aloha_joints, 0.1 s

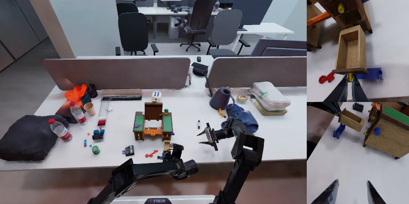R joints -20 118 87 -83 -56 -144, 348 -278 104, 5 86 -51, 93 14 33, 40. L joints -72 126 96 -54 -54 -52, 264 -69 75, 77 18 -62, -11 -91 -40, 9. Camera -57 29 865, 69 -2 -72, -2 -100 1
[-1.257, 2.201, 1.680, -0.935, -0.948, -0.903, 0.10, -0.356, 2.062, 1.510, -1.454, -0.974, -2.509, 0.45]

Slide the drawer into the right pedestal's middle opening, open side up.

[-1.248, 2.238, 1.734, -0.982, -0.983, -0.930, 0.00, -0.356, 2.062, 1.510, -1.454, -0.974, -2.509, 0.45]
